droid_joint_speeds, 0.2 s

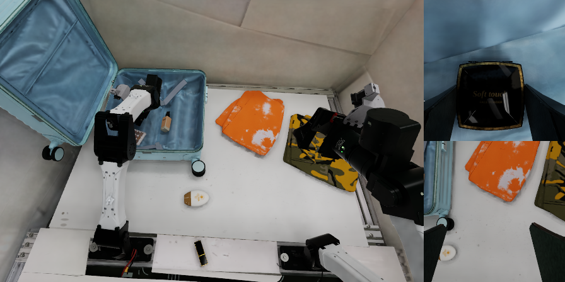R joints 17 53 80 -53 5 23, 249 -229 361, 88 18 -45, 4 -95 -31, 95. L joints -4 139 115 -48 -49 -74, 528 377 49, 25 74 -63, 96 -25 10, 70. Camera -91 23 840, 54 1 -84, 5 -100 2

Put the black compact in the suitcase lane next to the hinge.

[0.00, 0.00, 0.00, 0.00, 0.00, 0.00, 0.01, 0.00, 0.01, 0.00, 0.01, 0.00, 0.00, 0.43]
